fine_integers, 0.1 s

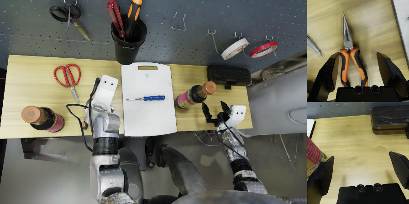R 288 -221 69, 89 8 -45, 7 -100 -4, 83. L 281 217 55, 33 -1 -94, -33 -94 -10, 56. Camera 152 201 716, 21 -25 -95, -3 -97 25
28763,-22060,6862,-26184,-550,-16081,8280,28107,21672,5536,-30065,5315,-5208,5631

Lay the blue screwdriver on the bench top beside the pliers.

26784,-20270,8752,-26121,-577,-16539,8280,28515,17525,6120,-28743,9145,-6079,4913
